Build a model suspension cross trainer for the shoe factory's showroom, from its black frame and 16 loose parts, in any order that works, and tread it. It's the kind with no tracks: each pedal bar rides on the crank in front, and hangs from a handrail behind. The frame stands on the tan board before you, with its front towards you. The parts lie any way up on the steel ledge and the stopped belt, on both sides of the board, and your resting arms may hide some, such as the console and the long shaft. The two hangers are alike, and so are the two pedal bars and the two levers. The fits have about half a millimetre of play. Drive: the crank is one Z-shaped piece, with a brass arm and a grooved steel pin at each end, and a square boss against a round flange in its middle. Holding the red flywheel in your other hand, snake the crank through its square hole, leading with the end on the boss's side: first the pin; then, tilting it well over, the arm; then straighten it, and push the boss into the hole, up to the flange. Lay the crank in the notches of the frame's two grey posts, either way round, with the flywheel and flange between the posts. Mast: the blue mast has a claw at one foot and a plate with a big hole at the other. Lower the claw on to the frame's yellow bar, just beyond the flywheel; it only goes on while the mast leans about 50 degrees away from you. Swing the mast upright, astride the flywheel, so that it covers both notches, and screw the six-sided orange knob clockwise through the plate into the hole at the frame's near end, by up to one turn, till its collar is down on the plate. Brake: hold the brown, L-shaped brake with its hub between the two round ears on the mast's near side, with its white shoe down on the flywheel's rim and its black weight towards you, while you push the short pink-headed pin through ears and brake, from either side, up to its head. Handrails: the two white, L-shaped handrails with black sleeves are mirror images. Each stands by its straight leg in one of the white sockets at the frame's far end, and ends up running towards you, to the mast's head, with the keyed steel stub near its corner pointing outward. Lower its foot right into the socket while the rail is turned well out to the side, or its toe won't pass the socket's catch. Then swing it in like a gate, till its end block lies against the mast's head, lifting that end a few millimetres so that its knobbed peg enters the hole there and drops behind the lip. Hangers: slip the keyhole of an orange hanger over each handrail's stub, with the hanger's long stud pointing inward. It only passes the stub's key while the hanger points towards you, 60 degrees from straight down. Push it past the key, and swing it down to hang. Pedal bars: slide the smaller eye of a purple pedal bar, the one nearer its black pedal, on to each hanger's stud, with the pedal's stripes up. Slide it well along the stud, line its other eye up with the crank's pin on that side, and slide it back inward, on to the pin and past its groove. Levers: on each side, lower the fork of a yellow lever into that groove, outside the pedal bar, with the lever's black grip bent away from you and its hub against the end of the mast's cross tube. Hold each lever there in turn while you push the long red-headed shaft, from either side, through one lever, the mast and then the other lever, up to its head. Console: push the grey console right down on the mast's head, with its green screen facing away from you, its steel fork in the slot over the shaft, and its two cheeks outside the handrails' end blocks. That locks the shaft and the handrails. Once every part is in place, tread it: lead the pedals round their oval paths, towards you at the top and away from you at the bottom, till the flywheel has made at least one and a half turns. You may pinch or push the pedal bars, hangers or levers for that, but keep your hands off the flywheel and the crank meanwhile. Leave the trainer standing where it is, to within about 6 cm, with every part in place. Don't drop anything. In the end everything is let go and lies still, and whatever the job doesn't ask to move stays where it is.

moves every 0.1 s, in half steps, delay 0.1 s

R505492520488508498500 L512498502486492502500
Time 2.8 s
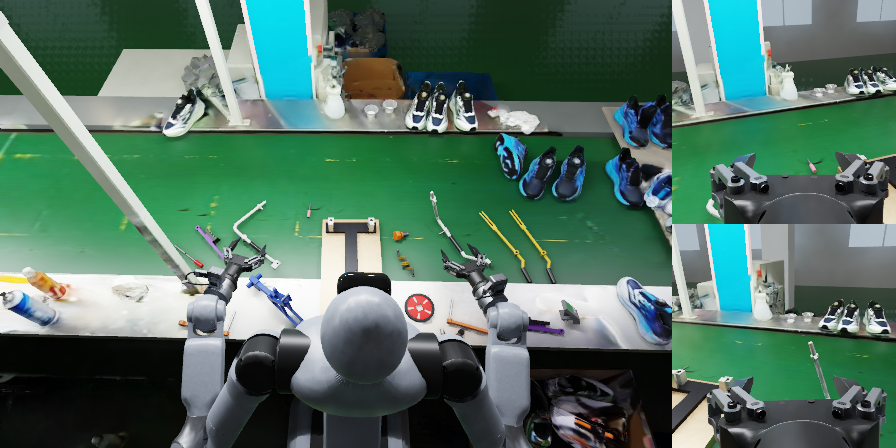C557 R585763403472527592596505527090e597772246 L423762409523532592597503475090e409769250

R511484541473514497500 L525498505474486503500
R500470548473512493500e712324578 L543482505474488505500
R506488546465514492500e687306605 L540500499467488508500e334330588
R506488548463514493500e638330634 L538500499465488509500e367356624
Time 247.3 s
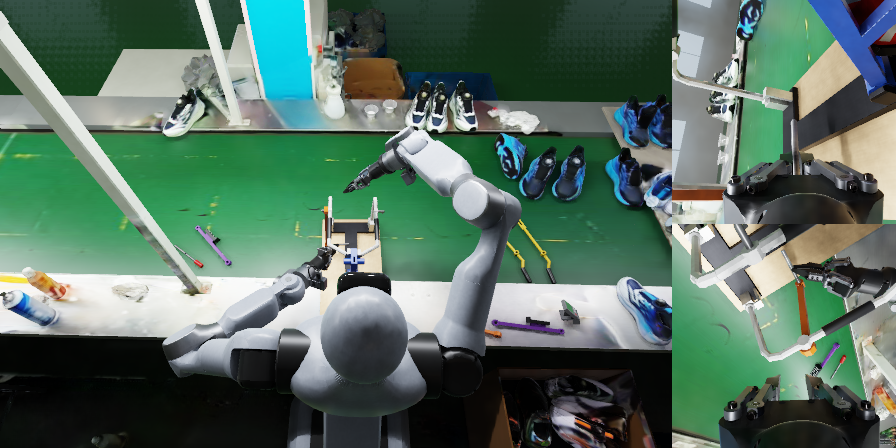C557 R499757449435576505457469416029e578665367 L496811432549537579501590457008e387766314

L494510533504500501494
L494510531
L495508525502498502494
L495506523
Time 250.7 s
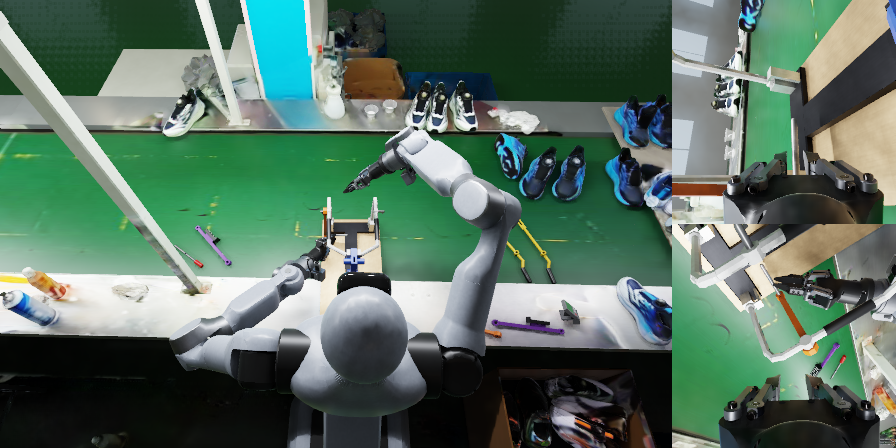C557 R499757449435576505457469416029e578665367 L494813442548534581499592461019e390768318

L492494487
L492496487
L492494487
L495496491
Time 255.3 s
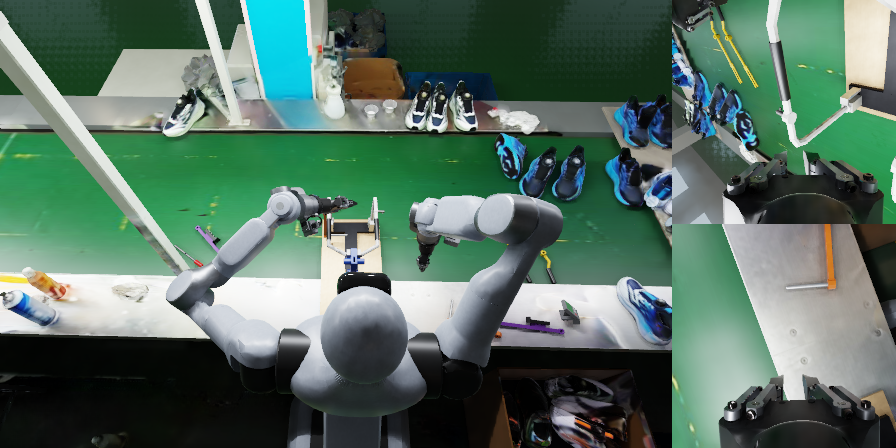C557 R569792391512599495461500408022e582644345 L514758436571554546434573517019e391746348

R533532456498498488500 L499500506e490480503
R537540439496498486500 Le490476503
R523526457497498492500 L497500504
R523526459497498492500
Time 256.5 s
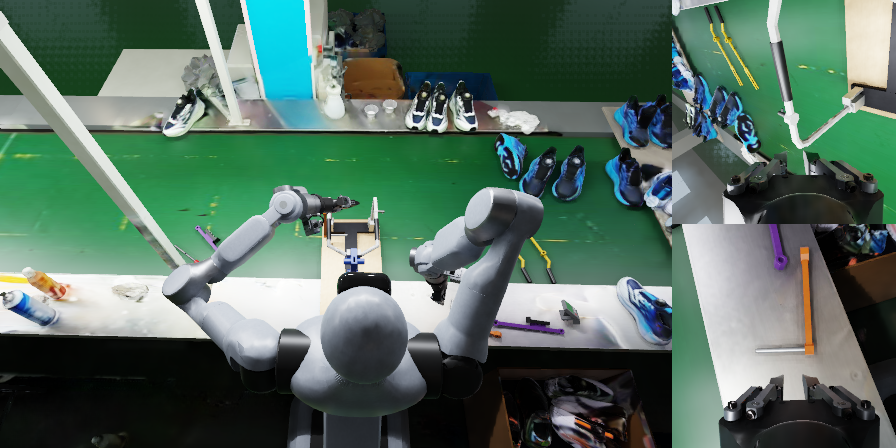C557 R587808368535594495467507406022e578650354 L514759437571554545434572518019e390741350

R523518471497500492500
R522516469497498492500 Le494484501
R519512475499498494500 Le492482501
R513510478497500494500
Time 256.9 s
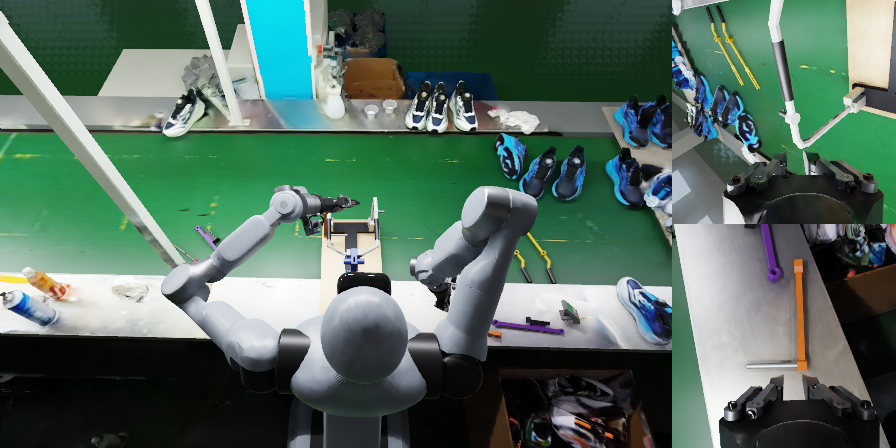C557 R591811363539592495468509406022e578653357 L514758437571554545434573518019e389740350

R510508483
R510508487499498496500
R510508487
R510508483498500496500
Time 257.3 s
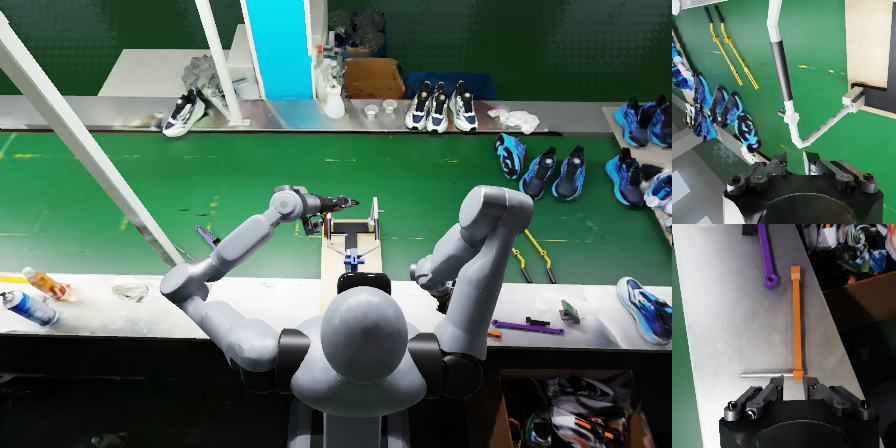C557 R594813361542591495469509405022e577654359 L514759437571554545434572518019e389739350

R510506485
R507504489 Le494486501
R501502494 Le494486501
hold
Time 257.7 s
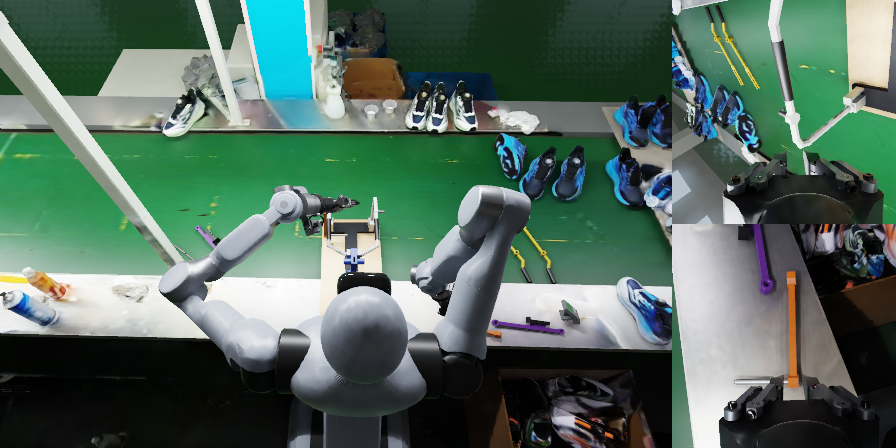C557 R595814359544590494469509405022e577656360 L514758437571554545434573518019e388738350

hold
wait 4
R512528497494500503500
R524554495489500505500
R526548497490502503500
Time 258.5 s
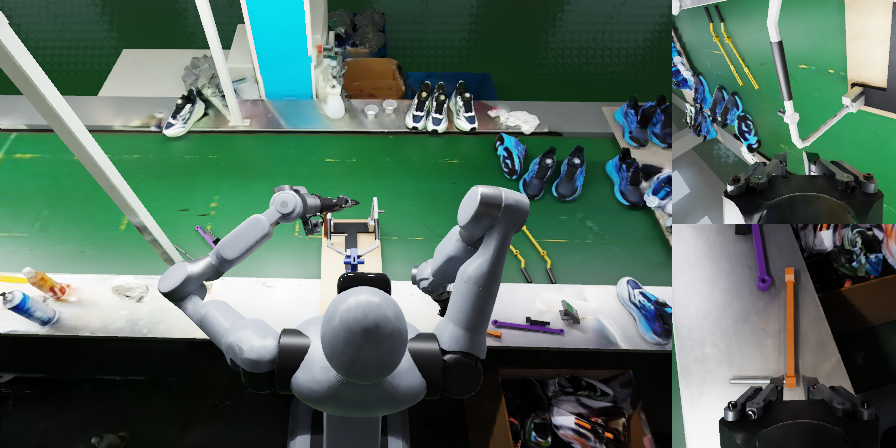C557 R596818358542590492469506405022e578659362 L514759437571554545434572518019e388737350

R522540499
R520542497498500502500
R520534495
R514520498
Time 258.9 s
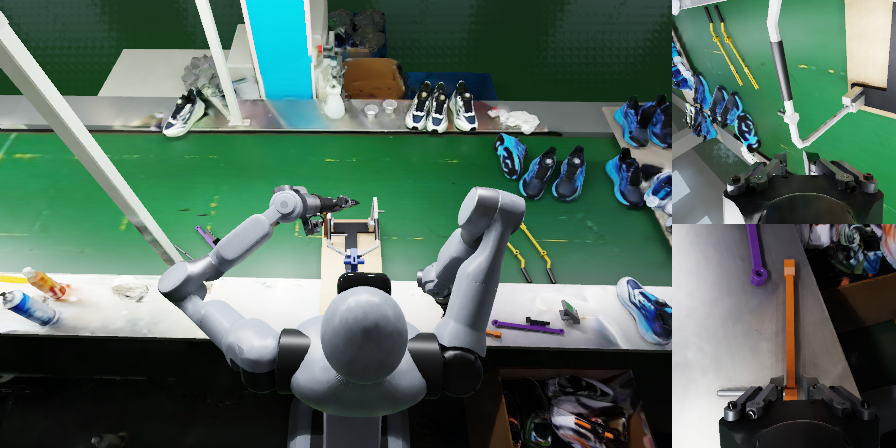C557 R600827357540591488469501405022e581667367 L514759437571554545434572518019e388737350

R508512501
R506506501
R504502503
R502502504
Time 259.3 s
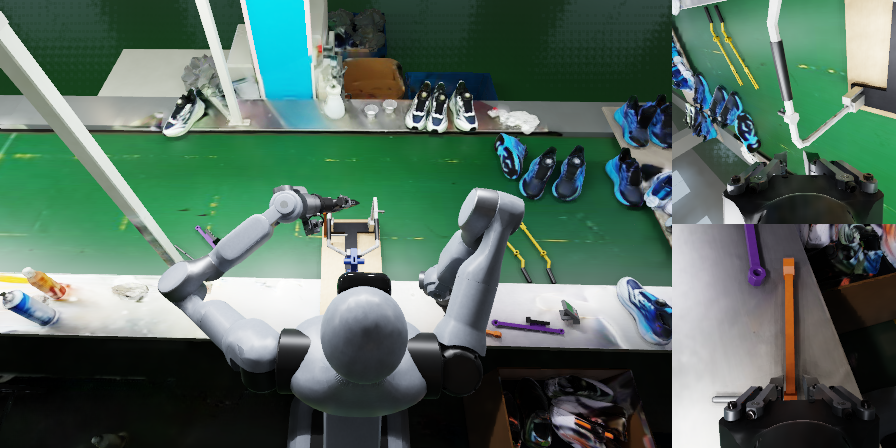C557 R601829356540591488468501405022e582669368 L514759437571554545434572518019e388737350

R502500504500500498479
R502500502500500498479
R500500502500500500489
R500500502500500500491
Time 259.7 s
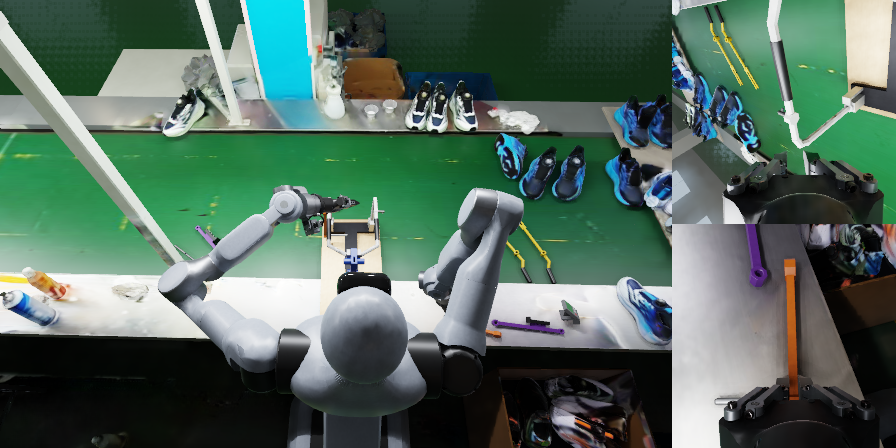C557 R601829356541591488469502405010e582669368 L514759437571554545434572518019e388737350

R500500502500500500491
R500500500500500500491
R500490502
R500480502
R502458502
R504444498
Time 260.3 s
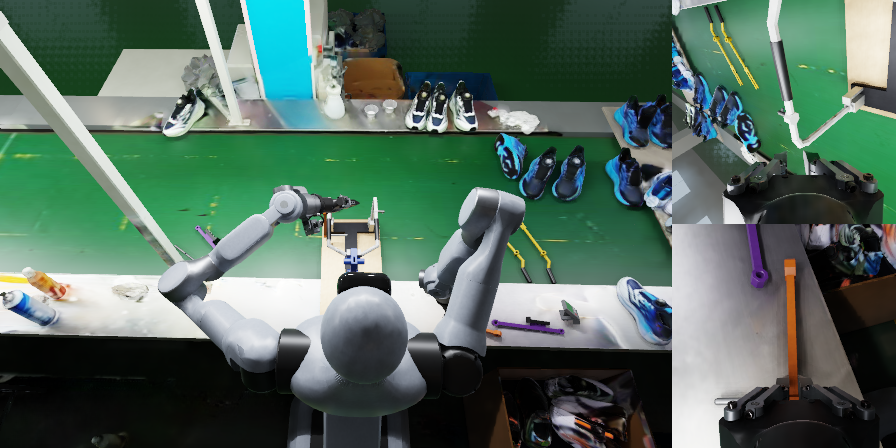C557 R601826357540591488468501405010e581667366 L514759437571554545434572518019e388737350

R502438500
R502436500
R502460502
R502486502
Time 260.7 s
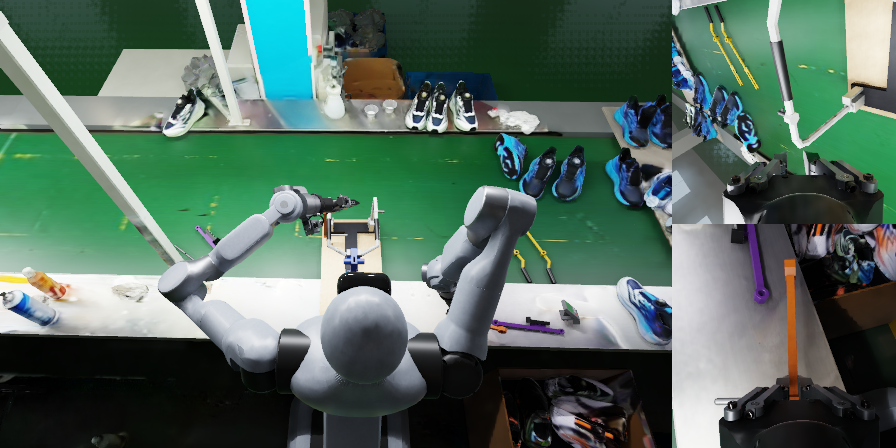C557 R601815357540591488468501405010e580656359 L514759437571554545434572518019e388737350

R501498496
R504498498
hold
hold
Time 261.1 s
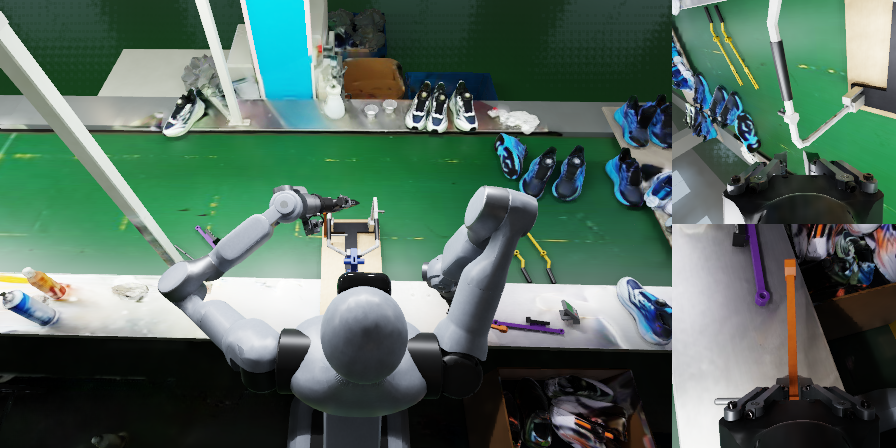C557 R601814357540591488469501405010e580655358 L514759437571554545434572518019e388737350

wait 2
R496500502501516504491
R492500503503532506491
R493500511505538505491
R493502509505538507491
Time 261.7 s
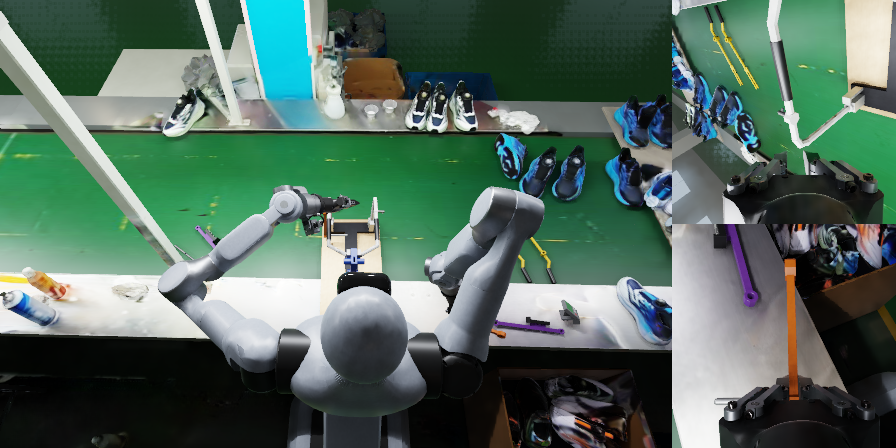C557 R600814356537592484458501409010e583655357 L514759437571554545434572518019e388737350

R495502509505538507491
R495500507503538508491e501496496
R491500509503538508491e492496499
R494500513503536506491
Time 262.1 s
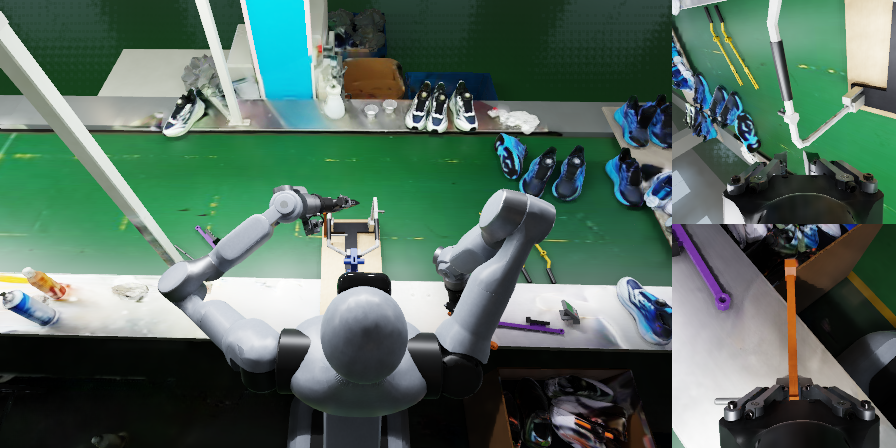C557 R598815355524594476431499427010e588655355 L514759437571554545434572518019e388737350

R489500511501538510491
R487500510501538510491
R487500512503538510491e502498498
R485498510501536510491e494496501
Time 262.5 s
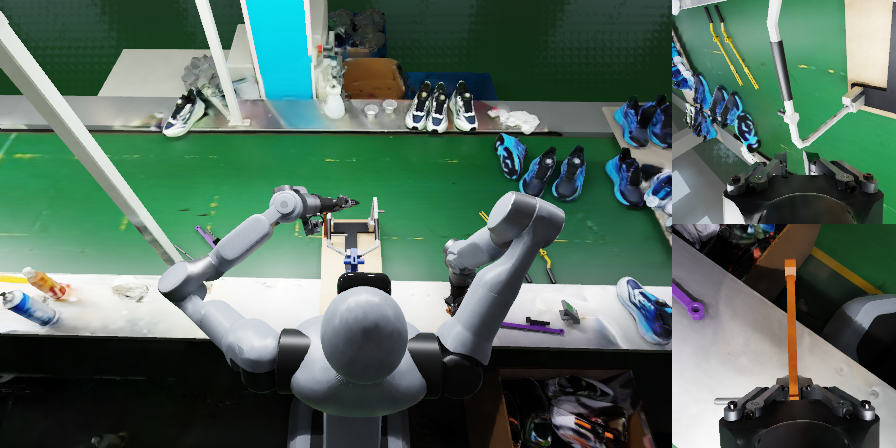C557 R594815356510595472414494449010e591655353 L514759437571554545434572518019e388737350

R491496509501536508491
R487498512501538510491
R485498510500536512491
R484496514500536512491e508502497
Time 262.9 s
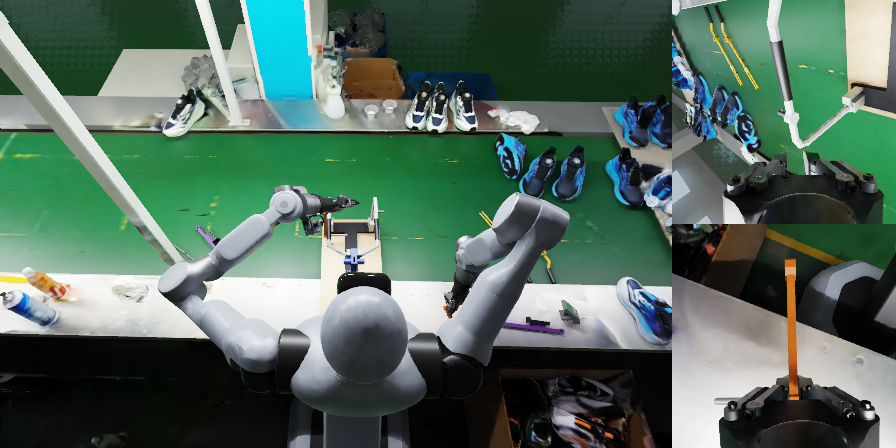C557 R590815356495596471404487474010e593655352 L514759437571554545434572518019e388737350

R486494514500538512491e502502500
R490496513500536512491
R487496512500536512491
R488494514500536512491
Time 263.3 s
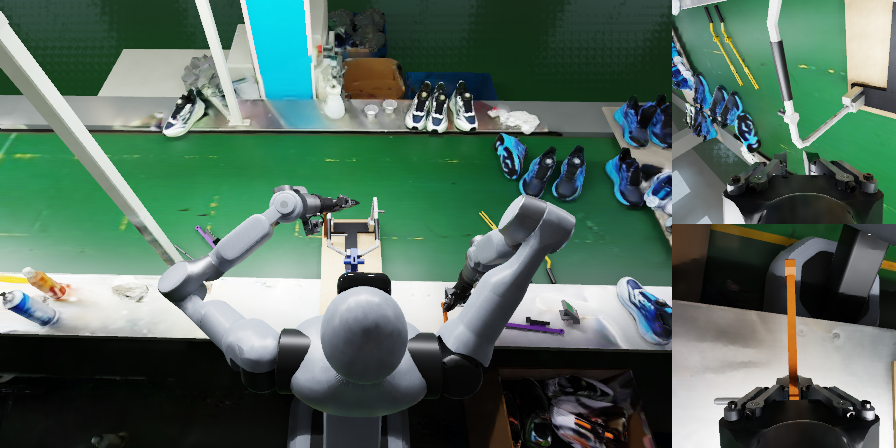C557 R585814358478594474403477500010e596656351 L514759437571554545434572518019e388737350

R488494514500536514491e512506497
R488494514498536514491e508506501
R493496511496536513491
R492496513498536512491
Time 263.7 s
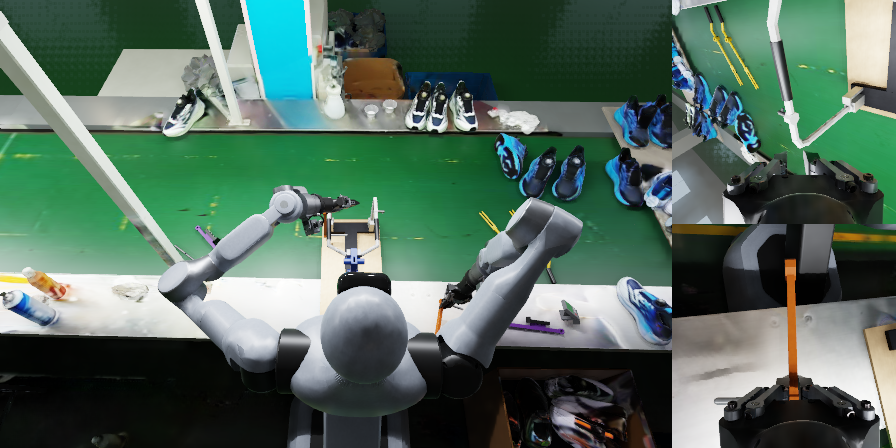C557 R581812361462591481409467526010e600657349 L514759437571554545434572518019e388737350

R491496511498536512491
R489492511498536514491
R493492511496536515491e514508496
R493494511496536515491e510510501
